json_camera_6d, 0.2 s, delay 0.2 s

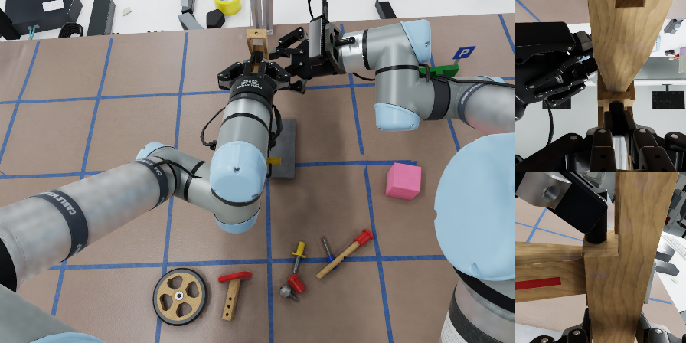R 21 -233 764, -87 -1 49, 4 -100 5, 38. L 0 -218 668, 8 -74 67, -100 -4 8, 14. Camera 801, -6 -41 -91
{"right": {"position": [0.021, -0.233, 0.764], "rotation": [-0.486, -0.061, -0.872, 0.038, -0.998, 0.048], "gripper": 0.038}, "left": {"position": [0.000, -0.218, 0.668], "rotation": [0.035, 0.677, 0.735, -0.996, -0.035, 0.080], "gripper": 0.014}}

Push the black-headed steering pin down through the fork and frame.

{"right": {"position": [0.021, -0.234, 0.764], "rotation": [-0.487, -0.060, -0.872, 0.038, -0.998, 0.047], "gripper": 0.000}, "left": {"position": [0.001, -0.218, 0.673], "rotation": [0.035, 0.677, 0.735, -0.996, -0.035, 0.079], "gripper": 0.000}}
